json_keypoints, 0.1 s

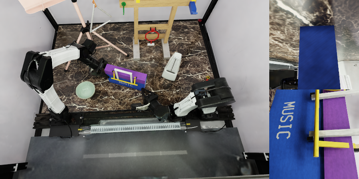R 119 -55 111, 86 50 -11, 16 -5 99, 21. L 254 143 82, -25 -69 -67, 94 -35 1, 41. Camera -189 -3 878, 38 -1 -92, -4 -100 -1
{"right": {"points": [16.2, -116.1, 124.1, 115.7, -54.4, 90.5, 122.2, -56.5, 130.8]}, "left": {"points": [284.4, 226.4, 162.8, 282.6, 132.3, 82.3, 225.4, 153.8, 81.8]}}

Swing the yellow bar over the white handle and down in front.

{"right": {"points": [16.4, -113.1, 125.9, 115.9, -51.4, 92.0, 122.8, -54.2, 133.4]}, "left": {"points": [284.4, 226.4, 162.8, 263.3, 139.6, 82.1, 244.6, 146.6, 81.9]}}
